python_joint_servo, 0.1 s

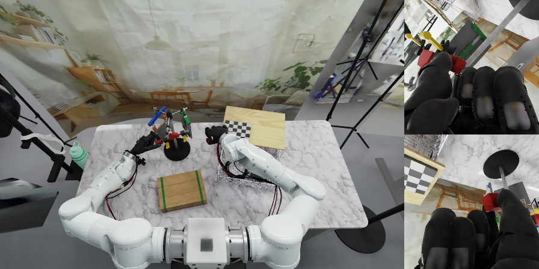R joints -36 -50 29 -107 -29 32 34, 516 -20 297, 3 67 -74, -100 4 -1, 14, tips 7 -130 190, 20 -144 183, 11 -119 114, 15 -111 103, 21 -115 96. L joints 41 -27 -8 -77 -20 -35 23, 536 239 257, 12 -97 -19, 99 12 4, 14, tips -22 143 198, -15 154 196, -11 118 119, -7 115 105, 2 117 92. Camera -119 -7 1290, 56 2 -83, -1 -100 -3
right.servo_j([-0.637, -0.874, 0.501, -1.873, -0.510, 0.562, 0.586])
right.gripper.move(0.014)
right.move_thumb(0.007, -0.130, 0.190)
right.move_index(0.020, -0.144, 0.183)
right.move_middle(0.011, -0.119, 0.114)
right.move_ring(0.015, -0.111, 0.103)
right.move_little(0.021, -0.115, 0.096)
left.servo_j([0.716, -0.463, -0.135, -1.336, -0.352, -0.605, 0.405])
left.gripper.move(0.014)
left.move_thumb(-0.022, 0.143, 0.198)
left.move_index(-0.015, 0.154, 0.196)
left.move_middle(-0.011, 0.118, 0.119)
left.move_ring(-0.007, 0.115, 0.105)
left.move_little(0.002, 0.117, 0.092)

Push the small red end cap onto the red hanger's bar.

right.servo_j([-0.531, -0.962, 0.471, -1.768, -0.521, 0.505, 0.658])
right.gripper.move(0.000)
right.move_thumb(0.006, -0.130, 0.190)
left.gripper.move(0.000)
left.move_index(-0.016, 0.154, 0.196)
